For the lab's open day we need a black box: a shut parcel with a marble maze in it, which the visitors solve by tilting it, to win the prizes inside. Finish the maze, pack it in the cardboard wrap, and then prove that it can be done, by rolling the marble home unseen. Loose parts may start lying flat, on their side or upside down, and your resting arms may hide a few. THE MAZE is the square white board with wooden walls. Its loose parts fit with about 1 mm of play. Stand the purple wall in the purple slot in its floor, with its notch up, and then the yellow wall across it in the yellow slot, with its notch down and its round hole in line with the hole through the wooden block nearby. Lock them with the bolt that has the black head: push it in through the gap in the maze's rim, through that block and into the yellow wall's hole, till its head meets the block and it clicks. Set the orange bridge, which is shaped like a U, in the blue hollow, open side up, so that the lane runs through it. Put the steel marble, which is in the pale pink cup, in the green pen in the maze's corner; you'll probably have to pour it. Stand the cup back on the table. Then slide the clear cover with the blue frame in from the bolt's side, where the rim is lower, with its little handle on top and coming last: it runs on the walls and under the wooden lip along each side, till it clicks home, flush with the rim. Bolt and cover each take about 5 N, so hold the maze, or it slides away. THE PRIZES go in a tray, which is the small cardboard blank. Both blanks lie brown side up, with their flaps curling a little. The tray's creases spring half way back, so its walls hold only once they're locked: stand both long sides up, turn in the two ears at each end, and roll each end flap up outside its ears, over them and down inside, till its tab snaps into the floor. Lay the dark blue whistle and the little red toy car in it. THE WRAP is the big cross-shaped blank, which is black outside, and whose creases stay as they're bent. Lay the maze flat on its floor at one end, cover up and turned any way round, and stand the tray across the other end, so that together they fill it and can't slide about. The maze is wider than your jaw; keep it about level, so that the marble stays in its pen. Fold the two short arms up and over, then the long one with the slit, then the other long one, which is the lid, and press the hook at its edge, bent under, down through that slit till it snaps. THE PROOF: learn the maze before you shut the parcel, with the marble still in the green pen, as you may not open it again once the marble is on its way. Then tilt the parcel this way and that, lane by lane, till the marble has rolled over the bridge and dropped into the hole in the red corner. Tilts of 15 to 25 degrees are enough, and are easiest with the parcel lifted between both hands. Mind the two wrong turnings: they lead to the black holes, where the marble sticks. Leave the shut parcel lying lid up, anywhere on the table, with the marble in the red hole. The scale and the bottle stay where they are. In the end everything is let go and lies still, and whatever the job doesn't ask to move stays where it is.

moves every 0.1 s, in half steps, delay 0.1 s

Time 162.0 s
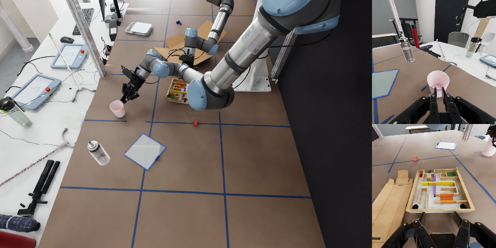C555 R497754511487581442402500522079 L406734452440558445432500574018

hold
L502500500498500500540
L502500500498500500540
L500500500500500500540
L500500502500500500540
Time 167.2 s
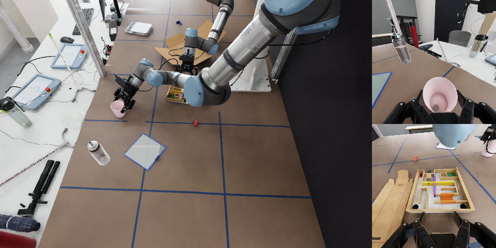C555 R497754511487581442402500522079 L396741443440557444432500574088

L496498496
L496498496
L498498496
hold
hold
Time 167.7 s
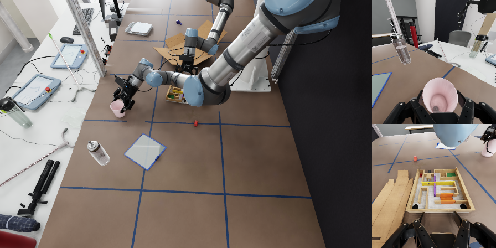C555 R497754511487581442402500522079 L395741443440557444432500573088

hold
hold
L502502500500500500460
L502502500500500500460
L502502500500500500460
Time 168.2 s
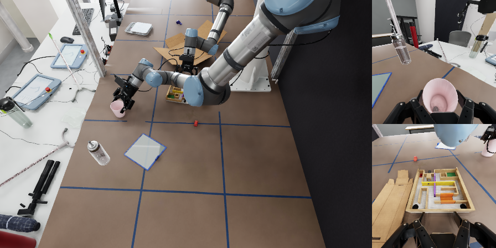C555 R497754511487581442402500522079 L395741443440557444432500573088

hold
L500502500500500500460
L500502500500500500460
L500502500500500500460
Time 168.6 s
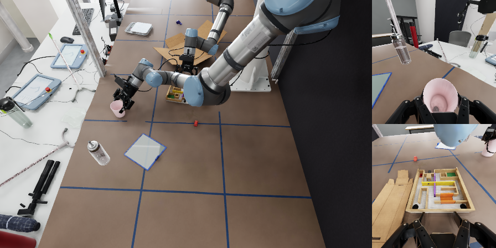C555 R497754511487581442402500522079 L395741443440557444432500573075

L500502500500500500460
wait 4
L502488502
L502476502
L502464502
L500454500
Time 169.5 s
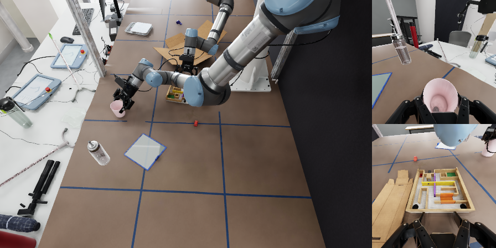C555 R497754511487581442402500522079 L396741443440557444432500573075

L498448498
L496450498
L498448498
L498448498
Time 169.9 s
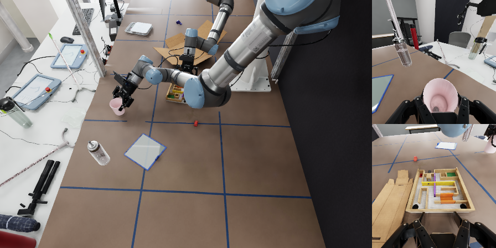C555 R497754511487581442402500522079 L396736443440557444432500574075

L498446498
L498446498
L498446498
L498448498
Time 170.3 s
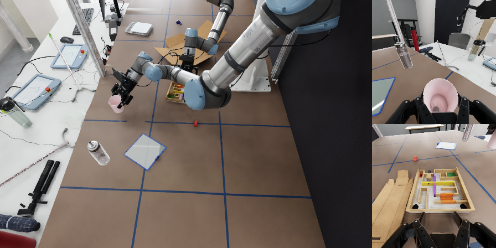C555 R497754511487581442402500522079 L396730443440557444432500574075

L498460498
L498472498
L498482498
L498488498
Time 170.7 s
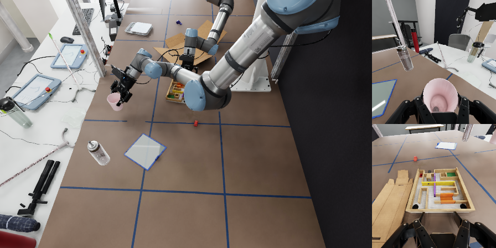C555 R497754511487581442402500522079 L396725443440557444432500573075

L498492498
L498496498
hold
hold
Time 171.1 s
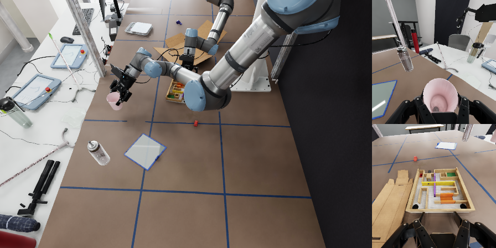C555 R497754511487581442402500522079 L396724443440557444432500573075

hold
L504504502500502498490
L512510506500506492490
L526518511499512484490
L547526520497518472490
L567534529496526462490
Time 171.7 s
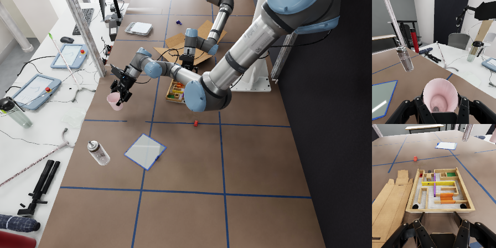C555 R497754511487581442402500522079 L396725443440559445434502575075

L592542538496534450490
L612548545496544442490
L632548551495552434490
L650546558497562430490
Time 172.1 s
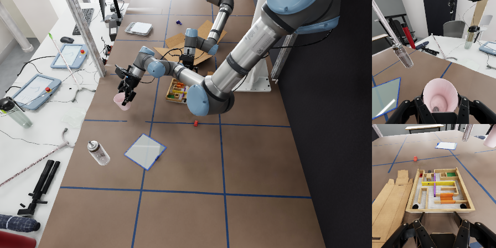C555 R497754511487581442402500522079 L406729446446569452445515582075

L667542561499568426490
L683534565501576426490
L695524568505582426490
L703512568507586428490
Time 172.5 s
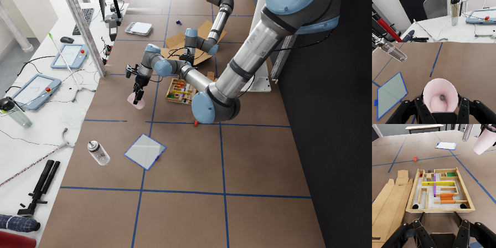C555 R497754511487581442402500522079 L424734453458583464476528593075

L707500566509588430490
L709490564513588435490
L705480560516588439490
L696472554518584445490
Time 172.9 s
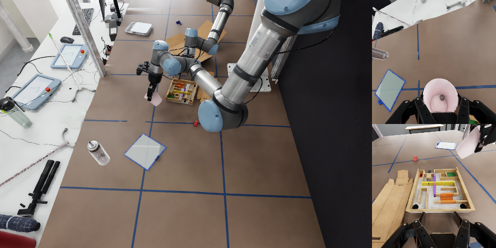C555 R497754511487581442402500522079 L448734461474594480518525595075

L684466549518578451490
L668462541518570459490
L646464534519562465490
L619468527515550473490
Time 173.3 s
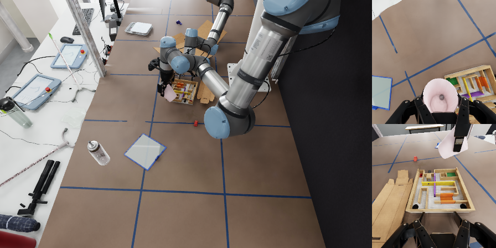C555 R497754511487581442402500522079 L470731466490599493552511585075

L587476520511536482490
L557484514508524488490
L534490509504514494490
L520496505502508496490
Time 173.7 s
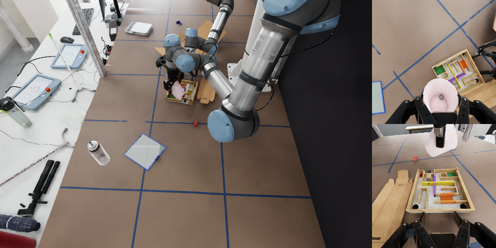C555 R497754511487581442402500522079 L481727469498600499566502575075

L512498504
L508500504
L506502504
L504502504
